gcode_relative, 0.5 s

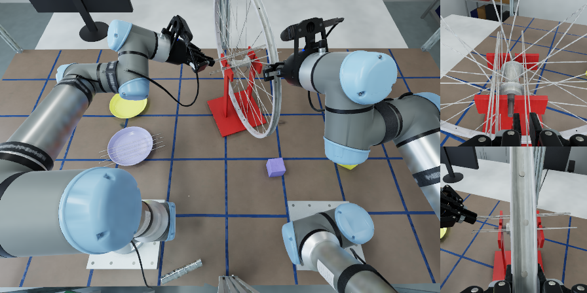R 358 -116 491, 72 26 -64, 35 -94 0, 24. L 501 62 379, 31 -76 -58, -93 -37 -1, 13. Camera -114 24 942, 46 0 -89, 0 -100 0

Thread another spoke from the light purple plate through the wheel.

T1 G91 G1 X0.0 Y0.0 Z0.0 A0.0 B0.0 C0.0 S0.2
T2 G91 G1 X30.7 Y116.3 Z-76.5 A5.7 B1.6 C2.1 S13.6
